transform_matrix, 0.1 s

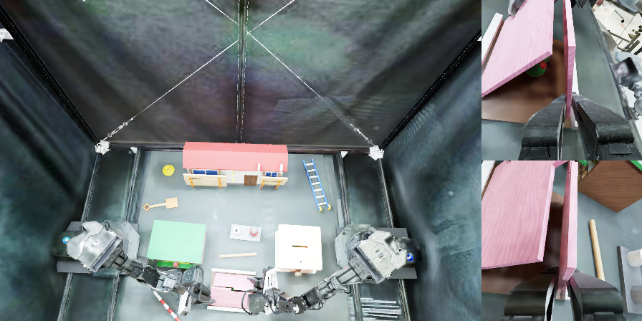R -108 -49 42, 38 68 -63, 85 1 52, 3. L -171 80 41, -24 -89 -38, -90 6 43, 4. Camera -216 4 1238, 43 -1 -90, 2 -100 2
right matrix: -0.359 0.854 0.376 -0.108 0.732 0.009 0.681 -0.049 0.579 0.520 -0.628 0.042; gripper: 0.003
left matrix: 0.362 -0.900 -0.242 -0.171 -0.449 0.059 -0.891 0.080 0.817 0.432 -0.383 0.041; gripper: 0.004

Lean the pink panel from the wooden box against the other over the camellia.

right matrix: -0.373 0.836 0.402 -0.109 0.736 0.003 0.677 -0.050 0.565 0.548 -0.616 0.041; gripper: 0.000
left matrix: 0.391 -0.885 -0.254 -0.171 -0.448 0.058 -0.892 0.082 0.804 0.463 -0.374 0.040; gripper: 0.000
